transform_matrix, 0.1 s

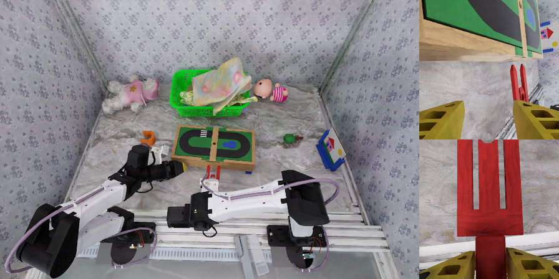R 82 4 81, 50 -7 -86, -7 -100 4, 22. L 211 113 91, 36 -80 -47, -14 -55 82, 40. Camera -171 -8 869, 56 2 -83, 3 -100 -1
right matrix: 0.863 -0.070 0.501 0.082 -0.040 -0.997 -0.072 0.004 0.504 0.042 -0.863 0.081; gripper: 0.022
left matrix: 0.922 -0.144 0.359 0.211 0.227 -0.550 -0.804 0.113 0.313 0.823 -0.474 0.091; gripper: 0.040

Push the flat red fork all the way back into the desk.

right matrix: 0.858 -0.070 0.508 0.084 -0.063 -0.998 -0.032 0.012 0.509 -0.004 -0.861 0.088; gripper: 0.000
left matrix: 0.923 -0.144 0.357 0.211 0.226 -0.549 -0.805 0.113 0.312 0.823 -0.474 0.091
